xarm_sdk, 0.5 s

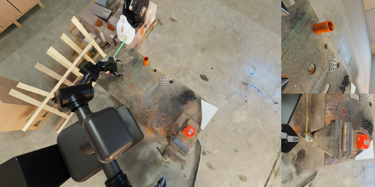R 127 -414 235, 56 20 -80, 32 -95 0, 0. L 303 414 130, 79 -33 -51, -40 -92 -3, 107. Camera 205 -24 1034, 12 19 -98, 85 -52 0
right.set_servo_cartesian([127.3, -413.9, 234.9, -179.8, -36.6, 18.7])
right.set_gripper_position(0)
left.set_servo_cartesian([302.6, 414.4, 129.7, -177.1, -59.3, -26.2])
left.set_gripper_position(850)

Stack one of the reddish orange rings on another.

right.set_servo_cartesian([127.2, -413.9, 234.8, -179.8, -36.6, 18.7])
left.set_servo_cartesian([286.0, 396.4, 36.9, -180.1, -60.2, -19.7])
